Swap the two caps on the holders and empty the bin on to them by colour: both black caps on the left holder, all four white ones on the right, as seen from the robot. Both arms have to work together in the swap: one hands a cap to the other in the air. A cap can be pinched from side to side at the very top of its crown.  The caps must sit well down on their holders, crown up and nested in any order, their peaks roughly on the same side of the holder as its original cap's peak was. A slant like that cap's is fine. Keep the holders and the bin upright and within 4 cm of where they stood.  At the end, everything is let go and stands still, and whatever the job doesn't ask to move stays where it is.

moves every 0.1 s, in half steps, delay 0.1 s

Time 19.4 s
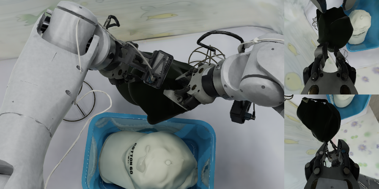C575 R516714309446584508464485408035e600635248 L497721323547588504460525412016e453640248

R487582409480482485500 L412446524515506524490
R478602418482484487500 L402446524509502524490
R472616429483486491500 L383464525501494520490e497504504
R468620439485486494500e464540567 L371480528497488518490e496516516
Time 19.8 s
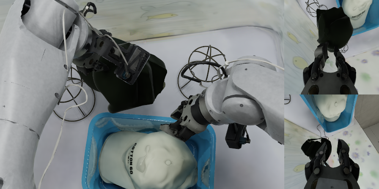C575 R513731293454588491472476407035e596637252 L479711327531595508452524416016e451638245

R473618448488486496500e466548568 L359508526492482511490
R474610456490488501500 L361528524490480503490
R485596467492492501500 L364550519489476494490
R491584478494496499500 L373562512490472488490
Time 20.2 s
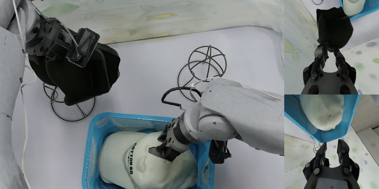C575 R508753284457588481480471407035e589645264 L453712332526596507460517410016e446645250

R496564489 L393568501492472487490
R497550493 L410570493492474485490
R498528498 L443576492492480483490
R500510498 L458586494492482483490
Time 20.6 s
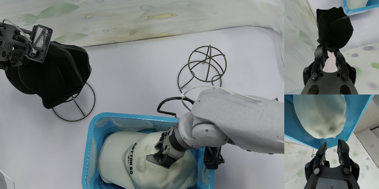C575 R507765282457588479481469407035e585651270 L433725333536593507479516403016e434656254

L486600498490488482490
L500612502492492483490
L512610502493494479490
L512600500495492477490
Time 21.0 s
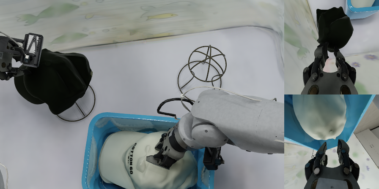C575 R507765281457588479481469407035e584651270 L431744333547588506489513401016e428670257

L510578499498494484490
L508562497498496488490
L506538499499498492490
L503530496
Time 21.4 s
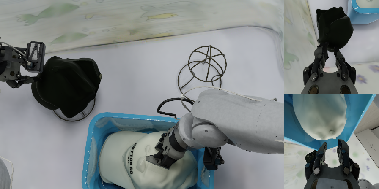C575 R507765282457588479481469407035e584651270 L433758333557582507494513401016e426684259

L500514500
L500506500
L498504498
L498504498
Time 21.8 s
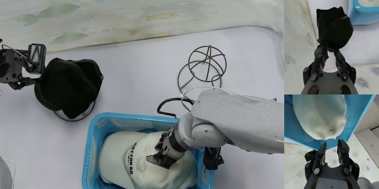C575 R507765282457588479481469407035e584651270 L434760333558581508495513401016e426686259

hold
hold
R498508498500498500489 L498502498500500500521
R499518496500498500489 L498500500500500500521
R499516496500500500493 L498498500500500500517
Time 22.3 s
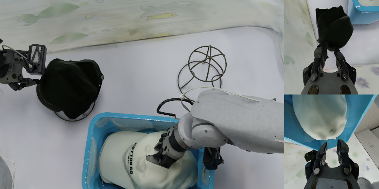C575 R507766282457588479481469407029e584652271 L434760333558581507495513401026e426686259

R500510498 L498498500
R500504498498500500475 L490480497501502504500
R500502498498500500475 L484460498503504507500
R500502498500500500483 L482442497503506508500
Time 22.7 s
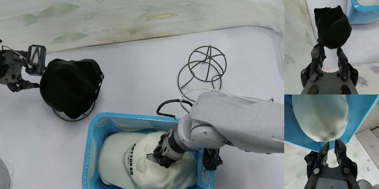C575 R507768282457588479481469407017e583653272 L433758333556582507493513401036e426683259

R500502498500500500484 L487436490501506510500
R500500498500500500484 L494444487499504506500
L500454488
L499480492
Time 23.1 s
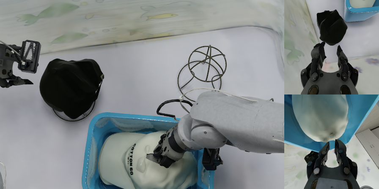C575 R507768282457588480481469407017e583653272 L431747331552585505489513401036e426674258

L499492496
hold
hold
hold
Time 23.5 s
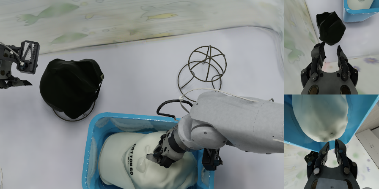C575 R507768282457588480481469407017e584652271 L431746330552585505489512401036e426671257

hold
R500484498
R500466498
R498434500
R496408501
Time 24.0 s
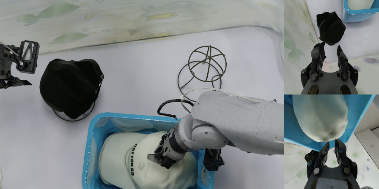C575 R508764281458588479480469407017e585650269 L431746330552585505489513401036e426671257

R495386507
R495374509
R496386516504506503490
R497402524504510503490
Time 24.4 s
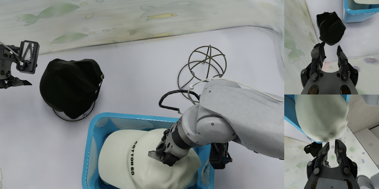C575 R508743280458588478480468408017e590641260 L431746330552585505489513401036e426671257

R504424543504526499490
R509436562505542495490
R520446582503558492490e512486475
R524450597503568490490e505488480
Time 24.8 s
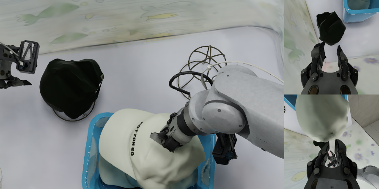C575 R509729290457590490457470415017e593636253 L431746330552585505489512401036e426671257

R529454603501572492490
R533456604501572492490
R541462605501572492490
R543462605501572492490
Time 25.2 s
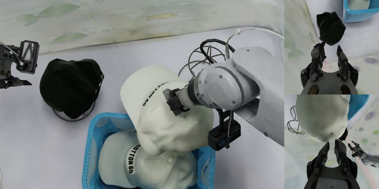C575 R517721310464593511418474449017e591634250 L431746330552585505489512401036e426671257

R551466605501574494490
R554472603501574496490
R564482600498574498490
R570486599496572501490e485524536
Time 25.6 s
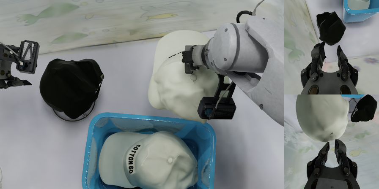C575 R528716331479594526403478500017e586634252 L431746330552585505489512401036e426671257

R579498596493572505490e490532543
R583508593491574509490
R589528584488568514490
R586542575487560518490
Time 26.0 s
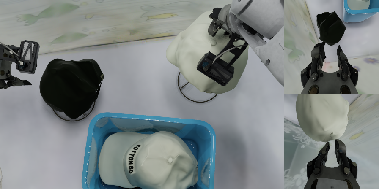C575 R545716349489595528417476551017e584640260 L431746330552585505489512401036e426671257

R578560558487550520490e503550547
R564568548487540520490e500550542
R545580539488530514490
R524588530486524514490
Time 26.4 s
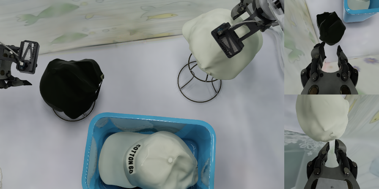C575 R559728360484596523443472577017e585650269 L431746330552585505489512401036e426671257

R500600516486512510490
R485606508487504508490
R470598498487496506490e465564533
R465588491488492502490e458560526
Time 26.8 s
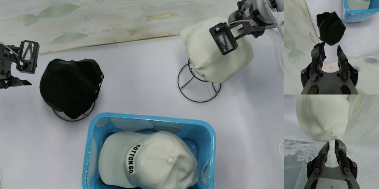C575 R558748362479597514451477584017e584664278 L431746330552585505489512401036e426671257

R475568490490492499490
R477554491494494499490
R486534496
R488520498498498502490
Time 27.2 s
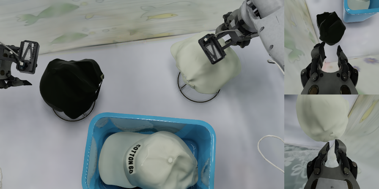C575 R554761360479597507447482583017e578672281 L431746330552585505489512401036e426671257

R492506501e484508502
R495502503e486502500
hold
hold
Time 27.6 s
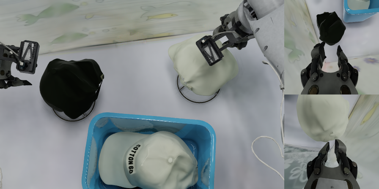C575 R553762359478597506447483583017e576674282 L431746330552585505489512401036e426671257

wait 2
R500498502502500500520
R500498502502500500520
R500496500500500500516
R500494500
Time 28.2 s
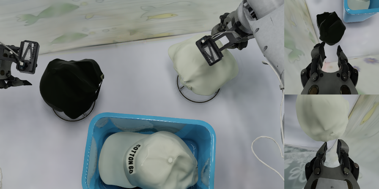C575 R552762360478597506447482583033e576674282 L431746330552585505489512401036e426671257

R507474507504494499500e489482494
R514450512510490499500e491468491
R510430501514474498500
R498422484514460500500
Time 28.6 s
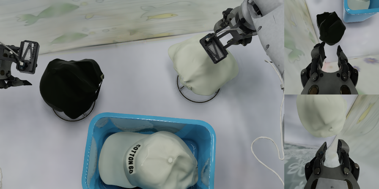C575 R554756361477597509441479578035e575669280 L431746330552585505489512401036e426671257

R470444445514442502500
R448470414514426502500
R428496384512418504500
R421506377515414506500
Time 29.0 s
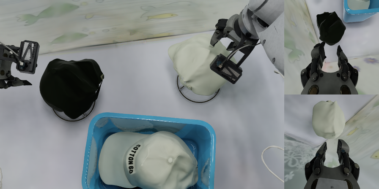C575 R547748349472596508413471540035e575654273 L431746330552585505489512401036e426671257

R421514373517414507500e512446457
R421514373517416507500e514456462
R417514373516418512500
R421514373518418513500
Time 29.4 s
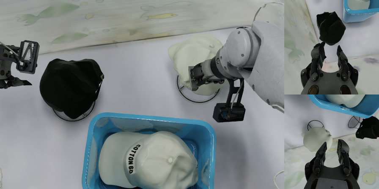C575 R531751325465594500409466477035e575644264 L431746330552585505489512401036e426671257

R426518370518418513500
R428518370518418515500
R435526375516422514500
R440532382514428514500
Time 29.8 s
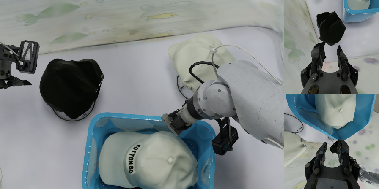C575 R516755299459591491443466425035e572640260 L431746330552585505489512401036e426671257

R457546407508446511500e485518518
R470560431505462509500e487532532
R484558459501478506500
R491550476498488502500
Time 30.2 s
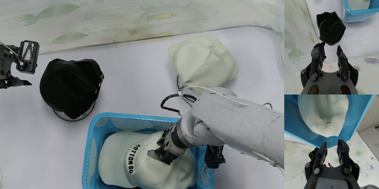C575 R508765283457588482477470408035e568642262 L431746330552585505489512401036e426671257

R497528492
R498510498
hold
hold
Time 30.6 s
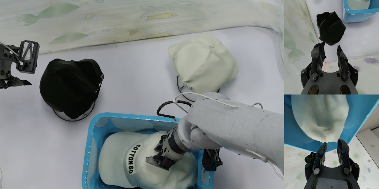C575 R507769281457588479480469407035e566646266 L431746330552585505489512401036e426671257

hold
R498508500502500502490
R500514498500500500490
R503514496498500500493
R500508498
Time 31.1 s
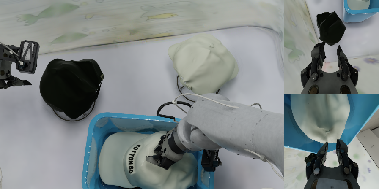C575 R507771281457588480481469407026e566647266 L431746330552585505489512401036e426671257

R500504500500500500474
R500500500502500500474
R500500500502500500483
R500500500500500500484
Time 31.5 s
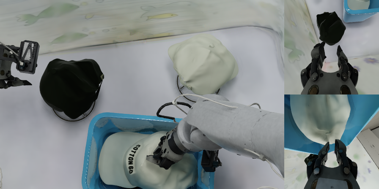C575 R507772281457588480481469407017e566647267 L431746330552585505489512401036e426671257

R500500500500500500484
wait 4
R500484500
R500466500
R498432500
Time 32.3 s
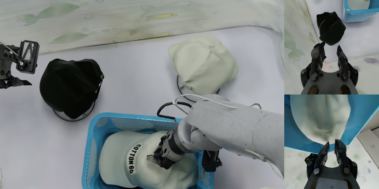C575 R507770281457588480480469407017e567646265 L431746330552585505489512401036e426671257

R496408499
R495384503
R495372503
R497382510504504503490
